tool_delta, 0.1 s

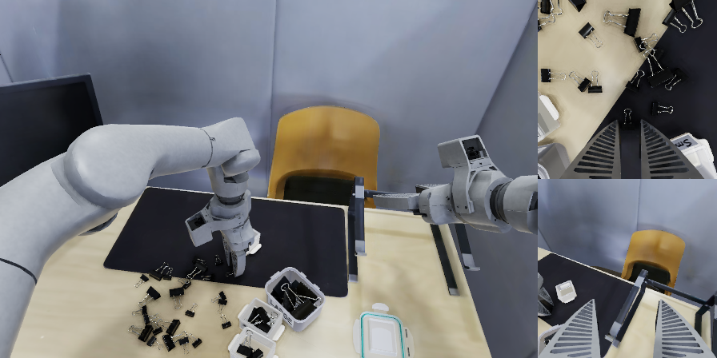R 274 510 553, -26 64 72, 94 0 33, 88. L -55 777 573, 2 100 2, -47 0 88, 28. Camera 800, 2 65 76, 100 -3 0

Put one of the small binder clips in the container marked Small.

R500500500500500500502 L498499502500500500499
